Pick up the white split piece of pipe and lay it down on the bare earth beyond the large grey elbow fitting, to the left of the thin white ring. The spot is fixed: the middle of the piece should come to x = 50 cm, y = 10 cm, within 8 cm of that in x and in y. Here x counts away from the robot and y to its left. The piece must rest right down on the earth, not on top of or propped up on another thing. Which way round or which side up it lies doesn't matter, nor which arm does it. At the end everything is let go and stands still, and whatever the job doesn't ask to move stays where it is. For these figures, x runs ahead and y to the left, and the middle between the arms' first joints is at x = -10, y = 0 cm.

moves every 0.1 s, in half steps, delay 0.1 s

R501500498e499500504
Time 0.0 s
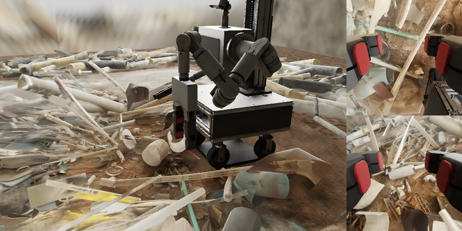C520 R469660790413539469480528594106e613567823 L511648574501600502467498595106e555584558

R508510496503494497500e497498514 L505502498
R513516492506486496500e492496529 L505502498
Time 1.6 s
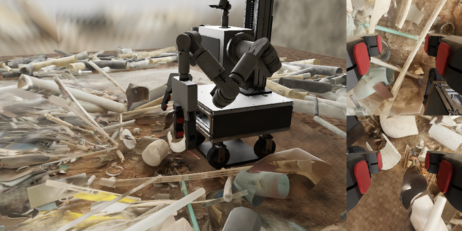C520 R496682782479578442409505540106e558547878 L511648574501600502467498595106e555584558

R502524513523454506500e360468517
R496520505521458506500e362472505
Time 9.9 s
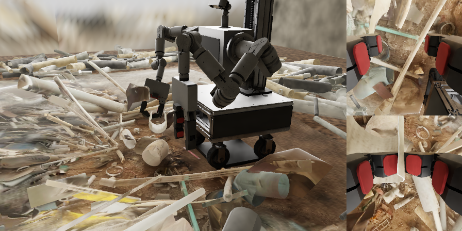C520 R454685735480574436404473499002e474550851 L511648574501600502467498595106e555584558

R448488390497504497499e440502406
R448482385497506497499e447494400
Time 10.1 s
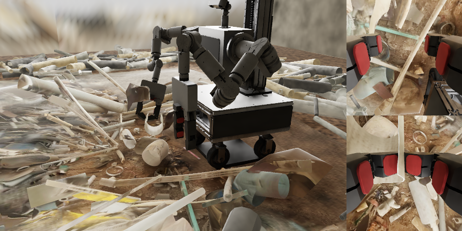C520 R448684724480574436403474501002e468550841 L511648574501600502467498595106e555584558

R452476380497506497499e453488394
R455468377e464480389
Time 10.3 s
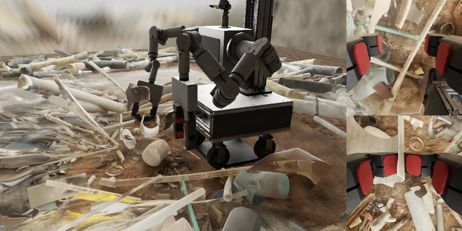C520 R443682711479574436403475503002e463549830 L511648574501600502467498595106e555584558

R460464381498504499499e474474391
R469462385497504501499e483472394
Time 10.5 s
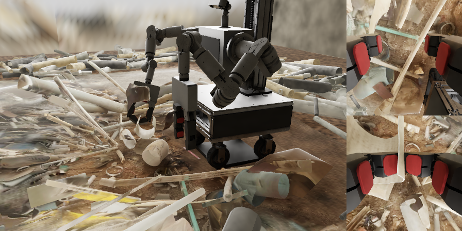C520 R438678698478573435403475505002e460546818 L511648574501600502467498595106e555584558

R476456391499504502499e493470402
R482458402499504502499e500470413
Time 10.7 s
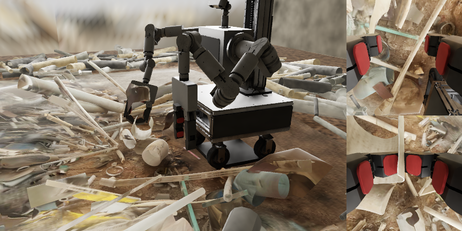C520 R435674687477573436403475506002e459543808 L511648574501600502467498595106e555584558

R486462416e504474425
R491466431497502501499e507478439
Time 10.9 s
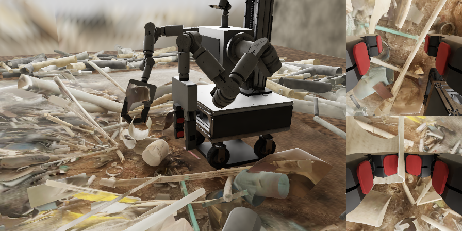C520 R433669678475572436404474507002e459540800 L511648574501600502467498595106e555584558

R495474449e507484456
R498486471e505492474
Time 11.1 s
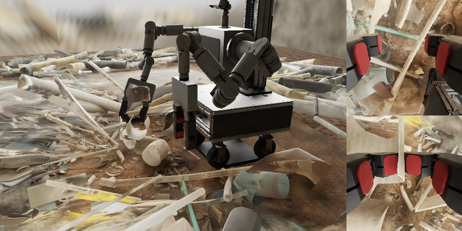C520 R433667672475572435404474509002e460539795 L511648574501600502467498595106e555584558

R500496489e502498490
hold
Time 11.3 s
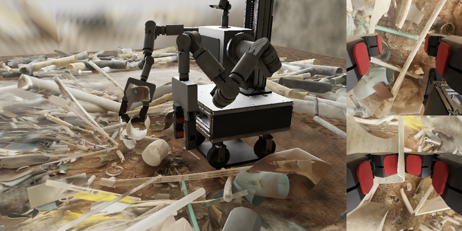C520 R433666671475572435404473508002e460538793 L511648574501600502467498595106e555584558

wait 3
R496506499e500502494
R489524496502504501499e498516482
